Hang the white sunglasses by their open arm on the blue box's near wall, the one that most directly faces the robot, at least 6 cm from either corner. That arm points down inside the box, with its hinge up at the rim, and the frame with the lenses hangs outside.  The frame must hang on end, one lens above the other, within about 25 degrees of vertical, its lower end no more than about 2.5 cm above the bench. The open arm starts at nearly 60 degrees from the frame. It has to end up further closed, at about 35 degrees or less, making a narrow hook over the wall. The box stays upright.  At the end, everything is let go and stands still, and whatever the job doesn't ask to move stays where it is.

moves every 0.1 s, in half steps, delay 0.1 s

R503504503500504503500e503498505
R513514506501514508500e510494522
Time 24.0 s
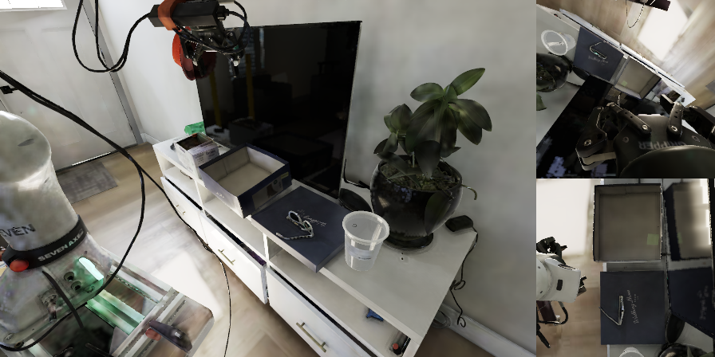C533 R467531419504596528405495530086e378456318

R528530514501532517500e522486548
R550552522502552528500e538480578
R577572527501570535500e558478611
R603596531500588543500e581480639
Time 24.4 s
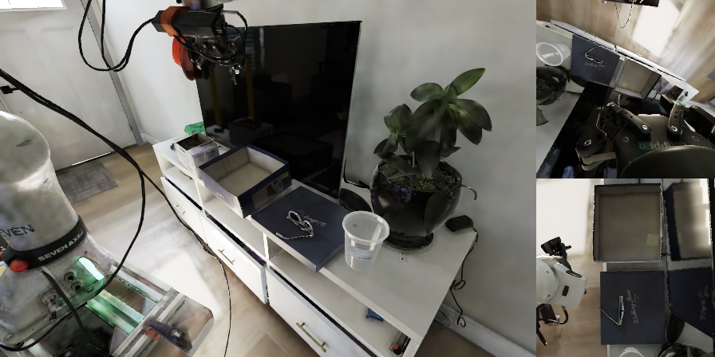C533 R469536420499596529411486544086e381455323

R626620532498602548500e604490661
R642646525495614551500e625506674
R656670515493624554500e644528676
R662692499491632556500e658552673
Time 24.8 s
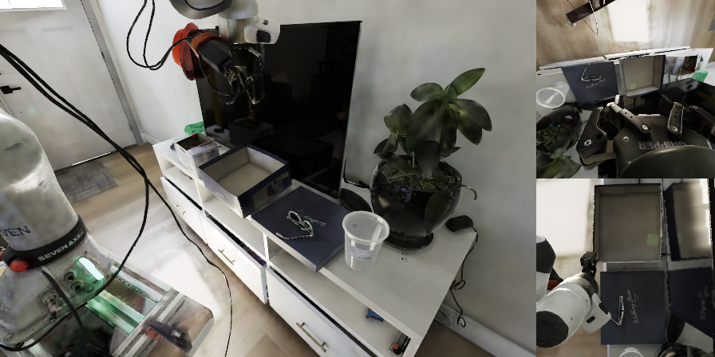C533 R483553422490594532450468580086e393453341

R661712485490634555500e669576659
R655724467488634553500e671598642
R645728448488632551500e665616621
R631726433488626548500e656628598
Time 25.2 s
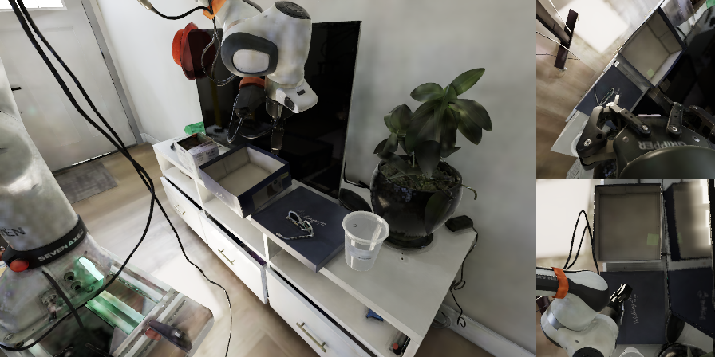C533 R502584417486592536521467592086e414462362

R614714426488618542500e640632576
R595696423489606538500e622628555
R577668432490590531500e599616538
R560630446492572522500e577596524
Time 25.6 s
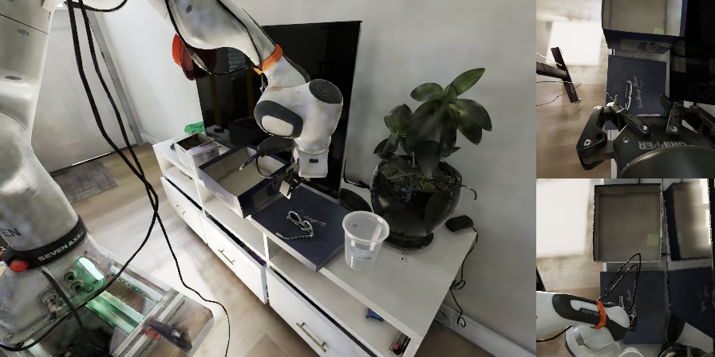C533 R514616404487592538574484565086e433478373

R547586467495550515500e551568515
R536542489498530506500e528540508
R530512502500518503500
R526496509501510498500
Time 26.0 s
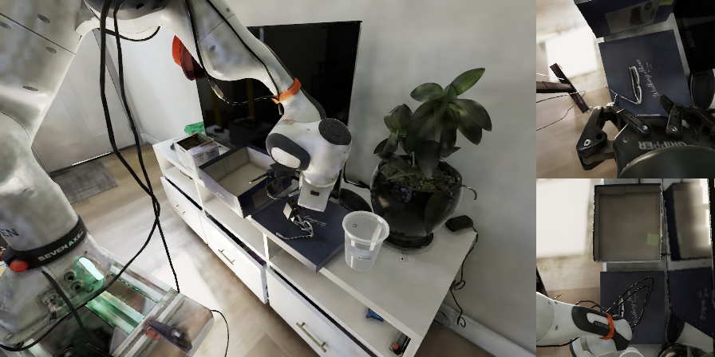C533 R518631397488592537588493546086e441489375

R522492508501508498500
R518494507501506498500
R515496505501506498500
R513498503501506498500
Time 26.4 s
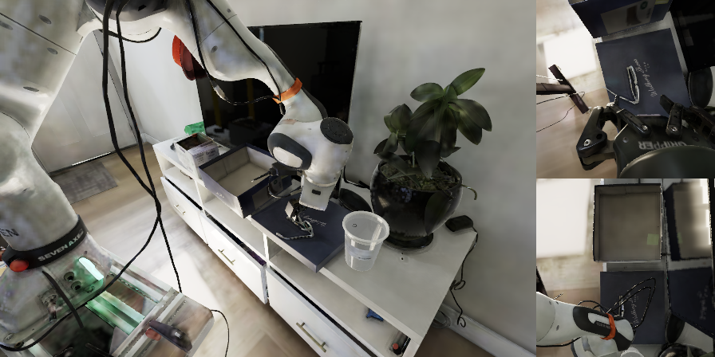C533 R520631398489592537589493545086e442489376

R513498503501506498500
R513498503501506498500
R513498503501506498500
R513498503501506498500
R510498503
R509498502
R504500501
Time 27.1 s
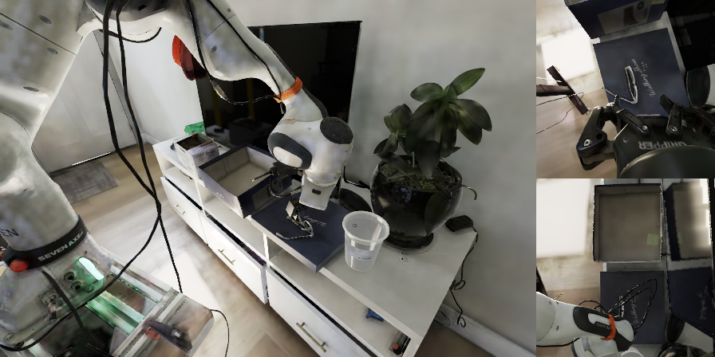C533 R521631398490592538590492543086e442489376

hold
hold
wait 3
R503520503500500500484
R503538505500500500484
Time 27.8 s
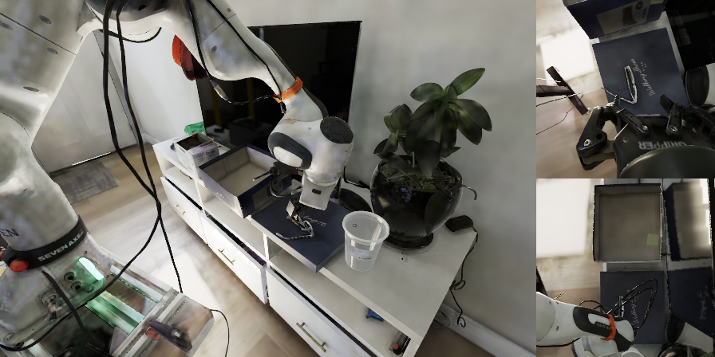C533 R521630398490592538590492542085e442490376

R502552507500500500467
R501556508500500500478
R503552508500498500480
R503542508501498498488
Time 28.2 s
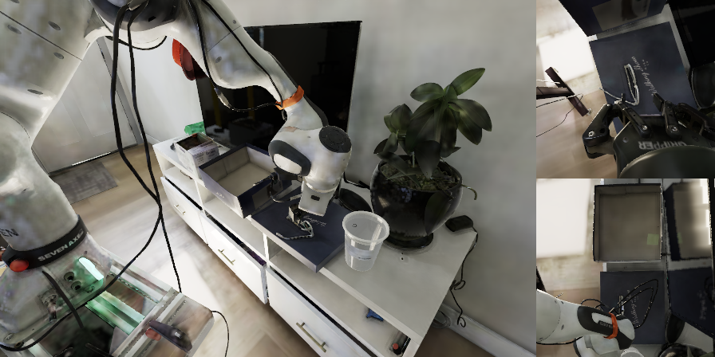C533 R521637399490592538591493541058e444493377

R506526508
R505518507503496497490
R505516507503496497490
R503516505504496498493
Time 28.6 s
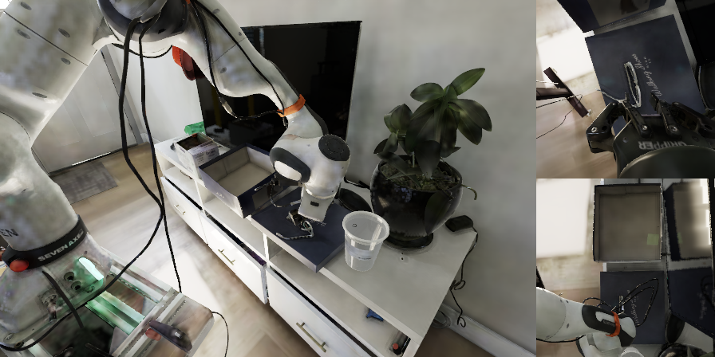C533 R521641399490592537592494540044e445497378

R503518505504496498500
R502518504503494497500
R502516504503494497500
R500512506503494497460
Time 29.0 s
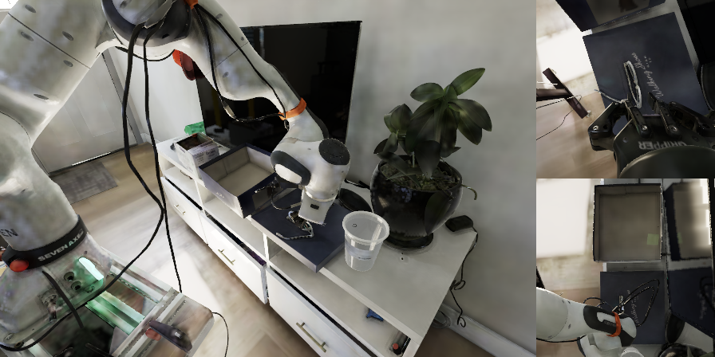C533 R521644399490592538592494539040e446498378

R502506507503494497460
R502504504503494497463
R503502503503494497473
R503500503503494497483
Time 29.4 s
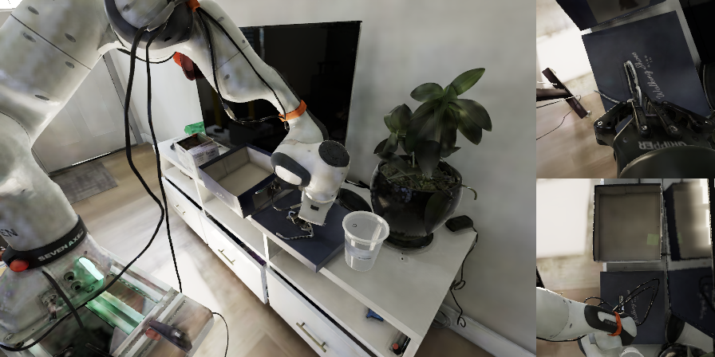C533 R521645400490592538592494539012e447499378

R500500503503494497493
R500500503503494497495
R500500503503494497495
R500502503503494497495
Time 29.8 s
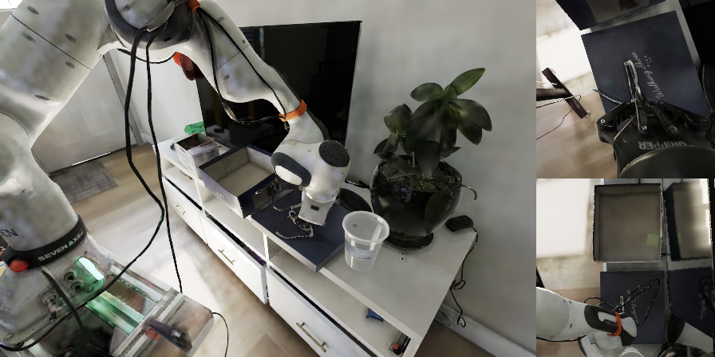C533 R521645400490592538592493539004e447499378

R500502503503494497495
hold
hold
hold
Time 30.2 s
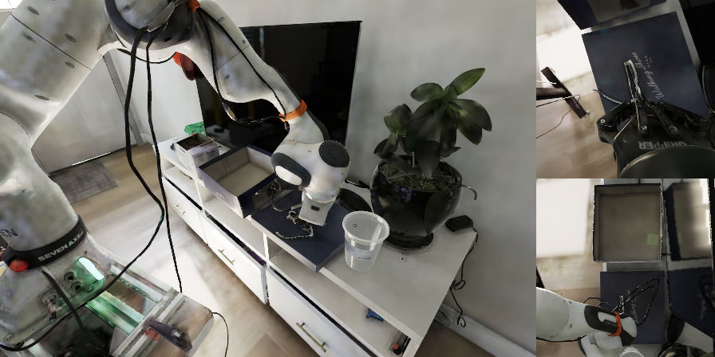C533 R521645400490592538591493541004e447499378

hold
hold
hold
hold
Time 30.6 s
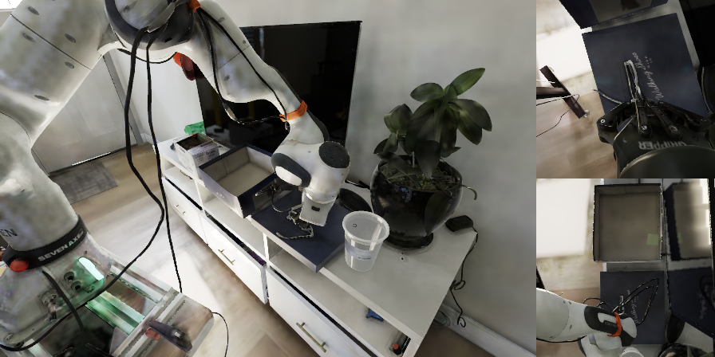C533 R521645400490592539591492542004e447499378

hold
R494484500498492496495
R492468501497484492495
R482442503495470488495
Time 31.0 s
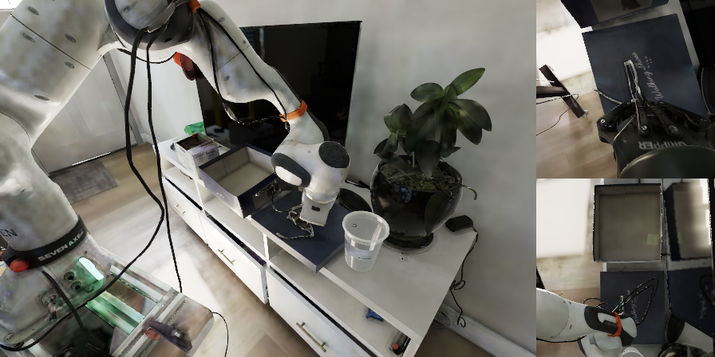C533 R521645400491592539590491543004e447499378

R469416502492460482495
R451400505490454481495
R435390505491450479495
R420392505491448479495
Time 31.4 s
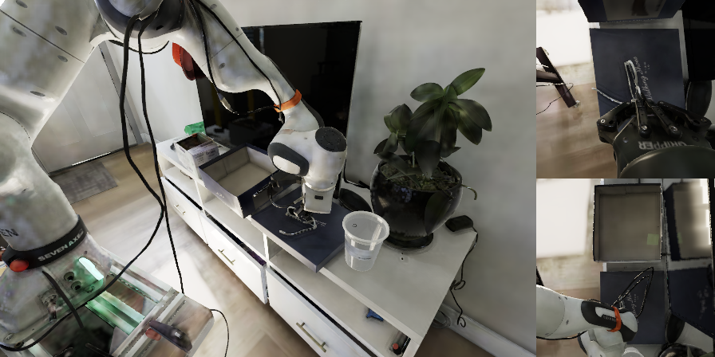C533 R522637403493593536579483559004e443493378

R412396501493448478495
R404404502494448479495
R400410503494448479495
R397418506497448479495
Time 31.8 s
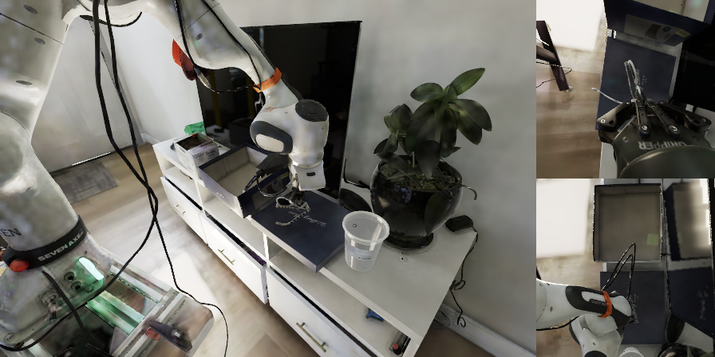C533 R515625407497594533559475577004e434481377

R394424509497448479495
R392430512500448479495
R390434514501448480495
R392440515503448479495
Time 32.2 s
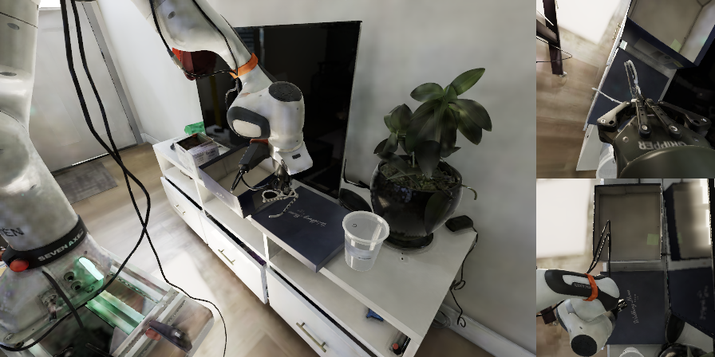C533 R504616411500594533534469589004e425472374

R393444516504448480495
R395448518505448478495
R395452521507450480495
R398458520509450481495
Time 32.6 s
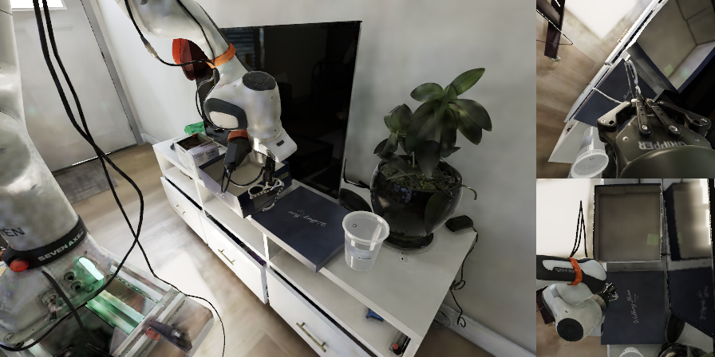C533 R493610416501594535506465594004e417465370

R398462520509450481495
R402466521510450479495
R405468521511450481495
R408472521511448481495
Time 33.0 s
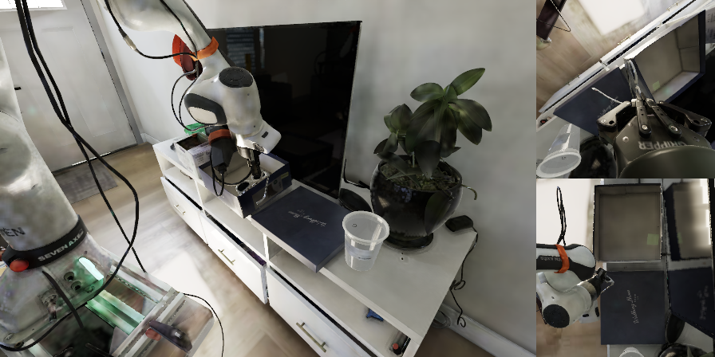C533 R481606421501592540479461590004e411461366

R411476521511448481495
R415478519511448481495
R416480520511450481495
R418484522513450482495
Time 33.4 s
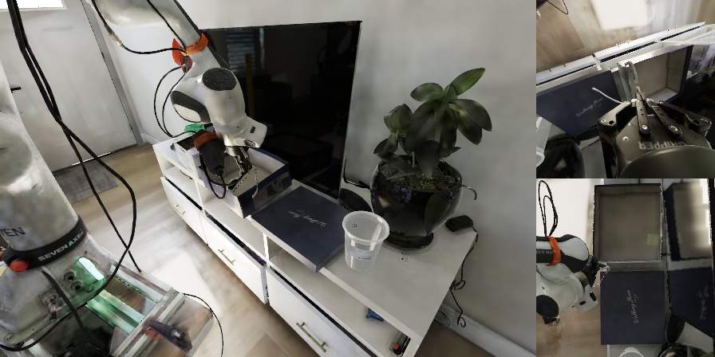C533 R471604426499589545453460578004e407459365

R419486523516450482495
R422488523516448485495
R424490524517448486495
R428490525519448487495
